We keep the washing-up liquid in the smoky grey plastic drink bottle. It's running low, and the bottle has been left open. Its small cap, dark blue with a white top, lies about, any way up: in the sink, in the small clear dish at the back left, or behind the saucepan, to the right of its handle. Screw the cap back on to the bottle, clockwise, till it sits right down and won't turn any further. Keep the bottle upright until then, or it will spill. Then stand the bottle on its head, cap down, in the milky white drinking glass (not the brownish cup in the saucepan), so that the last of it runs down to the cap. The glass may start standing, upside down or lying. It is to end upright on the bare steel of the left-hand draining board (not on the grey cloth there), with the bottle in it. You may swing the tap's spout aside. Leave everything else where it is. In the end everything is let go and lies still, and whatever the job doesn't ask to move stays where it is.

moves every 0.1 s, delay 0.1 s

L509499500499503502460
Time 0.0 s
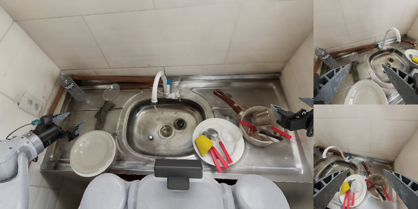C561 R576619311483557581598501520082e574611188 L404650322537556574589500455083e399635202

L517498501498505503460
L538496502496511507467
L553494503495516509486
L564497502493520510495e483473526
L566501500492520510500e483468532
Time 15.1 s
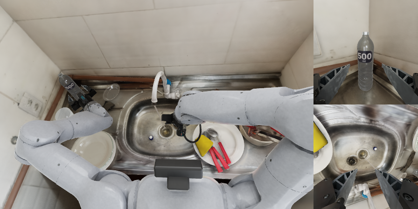C561 R494692327472594520404472497043e560580283 L366690381428507569569500572081e391625290

R453545487503475488500 Le493509492
R455548491502473486500 Le492511491
R457551493501471485500 L498502497
R464551497498471485500
R469550500495471485500
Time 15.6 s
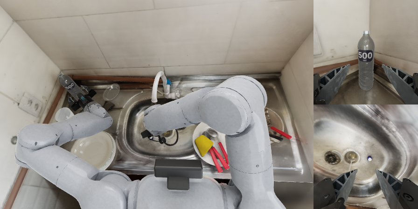C561 R472713325485598514413494451043e529591297 L366690381428508569569500572081e389627288

R479538503495480489500e476547525
R485527501497487494500e493540524 Le494509492
R490514497497495499500 Le494509493
R496505497 L499502498
R499501498
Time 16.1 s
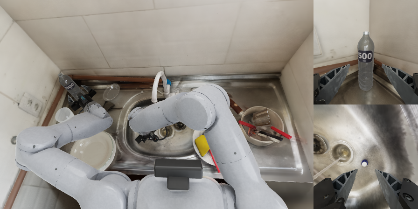C561 R464727326496600506428502430043e518607305 L366690381428507569569500572081e388629287

hold
hold
hold
hold
hold
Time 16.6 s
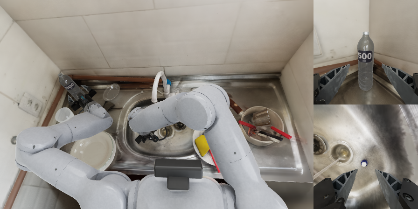C561 R464727326496600506428502430043e518608305 L366690381428507569569500572081e388629287

hold
R500503501500497498500 L495502505
R500507502500494497500 L491504509
R500517505499488495500e501525512 L482506517
R501524506499483493500e500535516 L477508523
R498525502498489496500 L476506522
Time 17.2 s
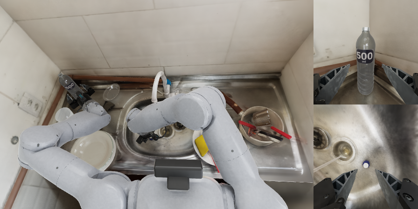C561 R464731328502600507439507421043e517613307 L361692386428508569569500572081e389631289

R498522500498496499500 L481504518
R501519501 L487502513
R501517501e504520508 L492501509
R500512501e506517508 L496501505
R500508499 L499500502
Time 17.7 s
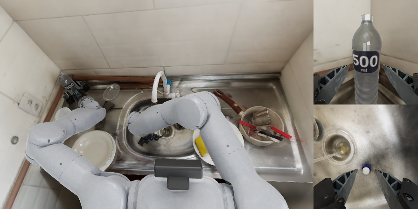C561 R464741328505600506446507416043e517623311 L354694393428507569569500572081e391634292

R501503501
R501501502
R501500503
R501500502
R501500502
R501500502
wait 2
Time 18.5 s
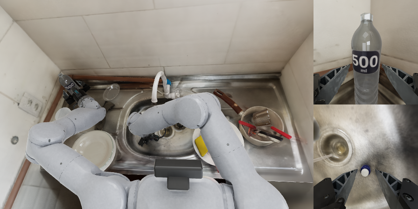C561 R464742328504600505445506417043e517626312 L354694393428507569569500572081e391634292

hold
hold
R501501501501500500460 L500500500500501501460
R501502502501500500460 L500501500500501501460
R502501501501500499473 L499501500500500500460
R501501500500500500474 L499501500500500500460
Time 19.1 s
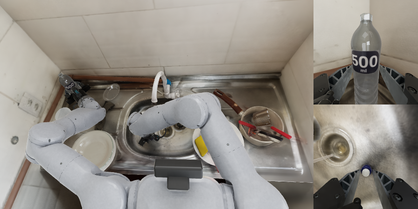C561 R464742329504600506445507417027e518626312 L354694393428507570570501572060e391634292

R501501500500500500474 L500501500500500500460
R501501500500500500474 L500501500500500500460
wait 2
R501495499 L501494499
R501490498 L503488498
R501476496 L508471496500502500490
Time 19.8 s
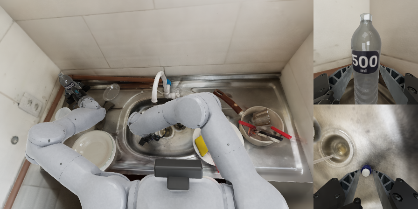C561 R465742329504600505445507417027e518624312 L354694393428508569570501572060e390634291

R501466495 L513457494501503501490
R505462496501497500490 L525455488502509500490
R510463496502494501490 L536461482501515499490
R516465495501492501490e530476501 L536471477501517498490e475526428
R520468494501491502490e535478501 L532476481502516497490e485573421
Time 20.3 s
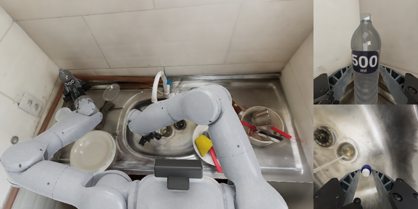C561 R468727325504600506450507414027e524613310 L366678387441508580581505559060e382633272

R512481497500495502490 L520482488502509497490
R513480497500494501490 L517481481503509496490e509572445
R517475495501491501490 L527478477502516499490
R521470494501489502490 L533481466502521497490
R522470494500489502490e530471486 L537482461501524499490
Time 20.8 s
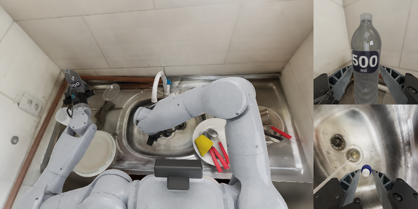C561 R477715323502600507463508407027e538604309 L382670378467510594594504533060e383661241

R523470495500488502490e529470482 L537484458500525500490
R526469499502487501490 L538486458500526501490
R527471498502486501490 L538490458500527501490
R525471497501485501490e535481480 L539494458500527501490e521502469
R525471497500484501490e531478475 L539497460500527502490e517502478
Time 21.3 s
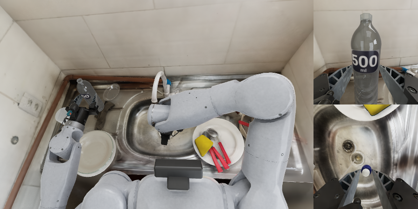C561 R489702320498600508488507401027e555595303 L406665357518511598598504481060e393666217

R527470501503483500490 L541499461500527502490
R527472500502483501490 L543502463501527501490
R526472498501483501490e524476462 L546505464501528501490
R526471499502483501490e517472455 L549509466500528502490
R530470503504482499490 L552512468500527502490e494502509
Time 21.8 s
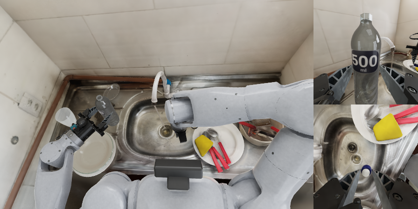C561 R502689318495600507521508403027e569586290 L430667337564512576576507435060e396664211

R526471500503481500490 L555515471500526501490e492505514
R523472499502480500490 L557514475502525500490
R518472499503478500490e518493467 L560518479501523501490
R514472499503477500490e515495469 L560520482501521501490
R510474498504476499490 L561522487501519500490
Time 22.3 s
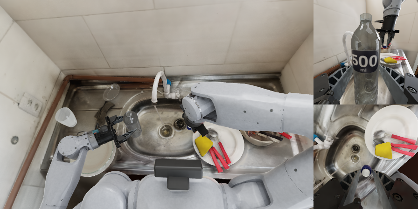C561 R514676317493599508557511418027e579581273 L458676324590515542541508409060e390663221

R506476499504476500490 L561524491501517501490e479496549
R499483499503480501490 L561525496501514501490e479490561
R493488500503484501490e499497494 L560523501501511500490
R488496501502489500490e488493500 L555528503500510502490
R485501503502493499490 L551532506501509503490e519555539
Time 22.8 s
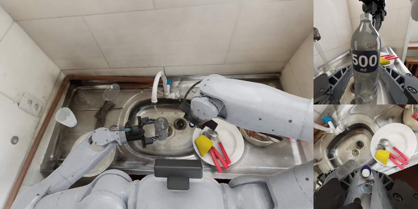C561 R515667316489599510582514444027e583581267 L487689321597515520519509402060e382660247

R483505502501494498490 L544533510502509501490e529573527
R481507502500494499490 L540530508502511499490e532564527
R482509502500495499490 L523518506501508498490
R484510501500496499490 L510510505501504499490
R487511501 L504503503
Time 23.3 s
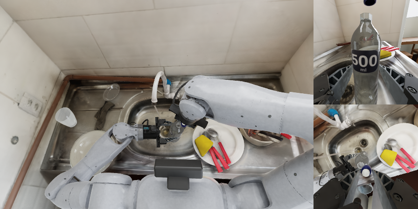C561 R507670318490599510586514452027e576579272 L502705323598519506505509401060e390679258

R489512501e483496506 L502498502
R492509500e486496503 L501497502
R496506500 L501497501
R497503500 L502496501
R498501500 L502496501
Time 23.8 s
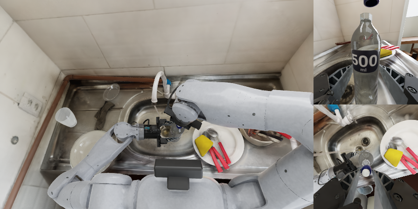C561 R503674318490599510587513453027e570577275 L502706323598518506504510401060e391681259

L501497500
hold
hold
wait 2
R500501501501500502490
R501502503502500504490
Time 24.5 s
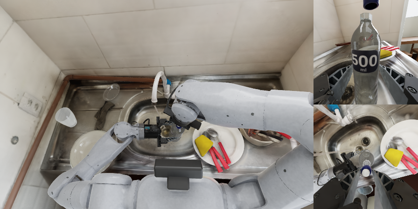C561 R502675318490599510587514453027e570578275 L502705323598518505504510401060e391681260

R504503505503500506490
R505504506504500508490
R504504503502500505490
R502503500
hold
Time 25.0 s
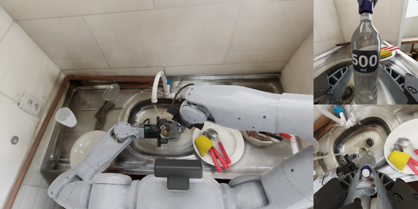C561 R503676321481597515586523454027e576579274 L502705323598518505504510401060e391681260

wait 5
R501501500
hold
R500502500
R500503500
R500504500
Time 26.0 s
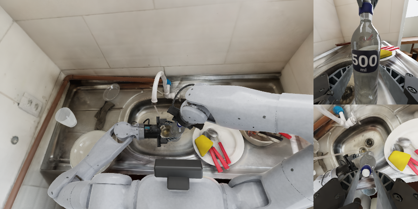C561 R503677321481597515586524454027e576580274 L502705323598518505504510401060e391681259

R500504500
R500504500
R501503500
R501503501
R501503501
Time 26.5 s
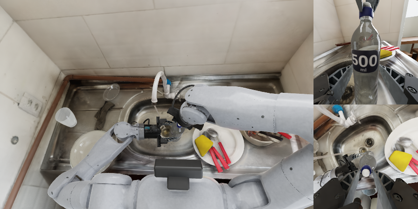C561 R503678321481597515586524454027e576580275 L502705323598518506504510401060e391681259

R501504500
R500500500
hold
hold
hold
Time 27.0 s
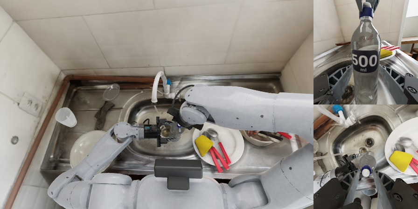C561 R503679321481597515586524454027e575580275 L502706324598518506504510401060e391681259

R500500500500500500514
R500500500500500500508
R500500500500500500506
L499502502
L499502502
L499502501
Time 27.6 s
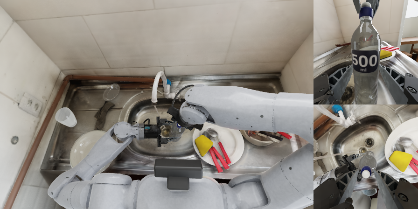C561 R503679321481597515586524454035e575580276 L503705323598517505504510401060e391681260

R500501501498500495500
R501502501495500491500
R499502501496500494500
R498501501
hold
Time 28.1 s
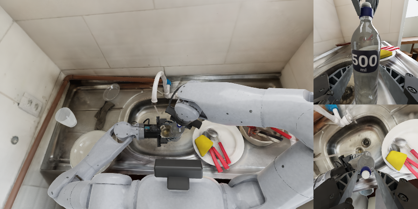C561 R503679321489599510587515453035e570579278 L502705324598518505504511401060e391681260

hold
hold
hold
R500500500500499500465
R500500500500499500465
R500500500500500500475
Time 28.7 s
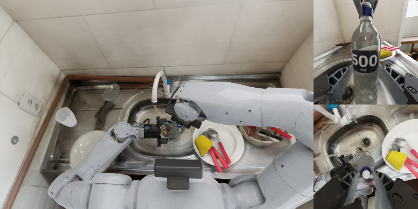C561 R503679321489599510587514453026e570579278 L502705324598518505504510401060e391681260

R500500500500500500475
R500500500501500500475
hold
hold
R500499500499512501490
R500501500497524502490
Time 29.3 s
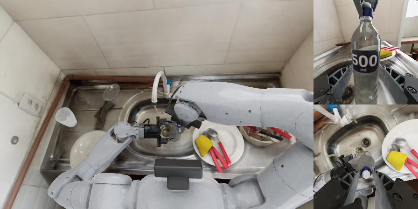C561 R503679321489599510585515450026e569579278 L502705323598518505504510401060e391681260

R500503501497527502490
R500505501497527503490e488494495
R500505501497528503490e487493494
R503504500497528501490 L501498500
R503504499497527501490 L502497500
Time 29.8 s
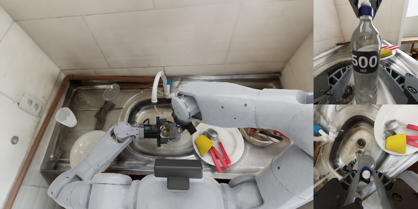C561 R502680321488599510550515414026e566577276 L502706324598519506504510401060e391681259

R502504499497527502490 L501497500
R502503499497527502490e491496495 L501497500
R503503499496527502490e489494494 L501497499
R504503499497528501490 L501497500
R504504500497528501490 L501498500
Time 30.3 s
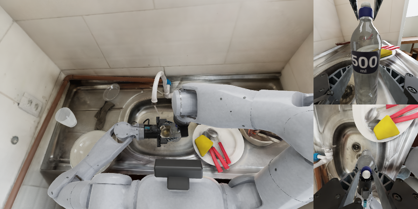C561 R502681321487599510500510400026e563575274 L502706324598518506504510401060e391681259

R503504499497527501490
R503503499496527501490e476490486
R504503499496527501490e469489481
R505503500497528500490
R505503500497528500490
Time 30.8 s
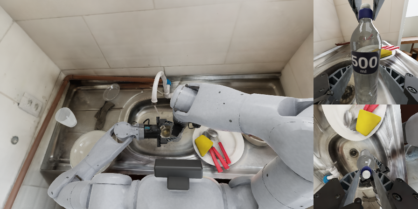C561 R502681321487599509451501413026e554572269 L502706323598518505504510401060e391681260

R505503500497527500490
R505503500497527501490
R505502499497528501490
R500500500500500500490
R500500500500500500490
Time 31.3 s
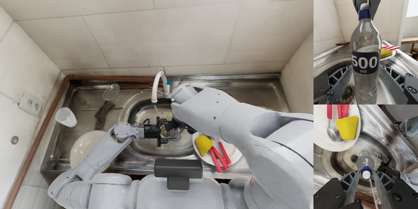C561 R502681321487599510419495442026e542570262 L502706324598518506504510401060e391681260

R497500498498508503490
R502500499499504500490
R502500499
R502500499
hold
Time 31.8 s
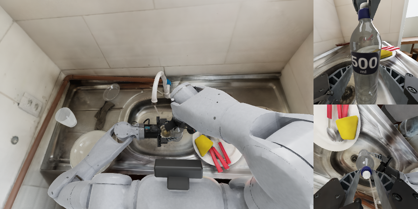C561 R501680321486599509417494444026e542570261 L503705324598518506504510401060e391681260

R504501499
R507501499
R509501499500501499490
R509501498
R507502499
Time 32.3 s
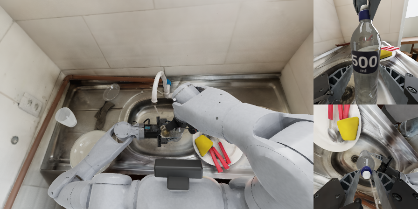C561 R503680321486599509417494444026e543570261 L503705323598517505504510401060e392681260

R505502499 L499502501
R504501499 L499502501
R504501499
R504501499
R504502499
R504501500
R503501500
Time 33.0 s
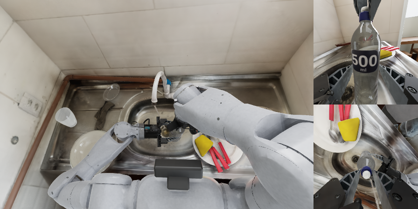C561 R504681321486599510417494445026e543569261 L503705323598518505503511401060e392681260

hold
hold
hold
R500500500499506500490
R500500500499511500490
R500500500499513500490
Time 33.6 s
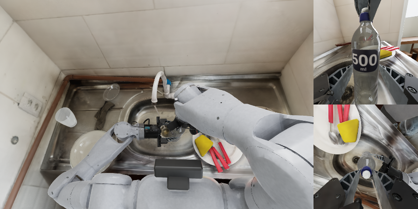C561 R504681321487599509414493450026e542569260 L503705323598518505503511401060e392681260

R500500500499514501490
R500500500498514501490
R500500500498514501490
R500500500499514501490
R500500500499513500490e496500498
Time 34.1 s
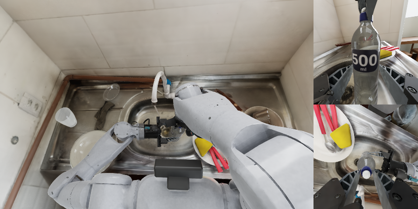C561 R504681321487599509404489474026e534570256 L503705323598518505503511401060e392681260

R501500500498513500490e502500501
R500500500500500500490
R500500500500500500490
hold
hold
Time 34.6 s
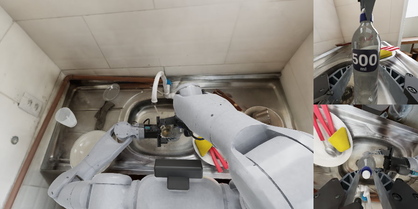C561 R504681321487599510402489486026e534570256 L503705323598518505504511401060e392681260

hold
hold
R499500500500503500490
R499500501499506500490
R499500501499507500490e505499503
R500500501499507501490e510499505
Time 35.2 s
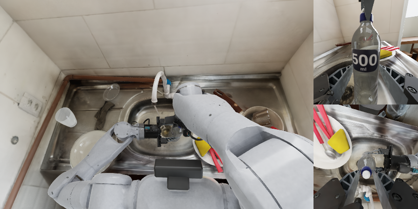C561 R504681321488599509401489492026e532570256 L503705323598518505503510401060e392681260

R500500500500500500490
R500500500500500500490
hold
hold
hold
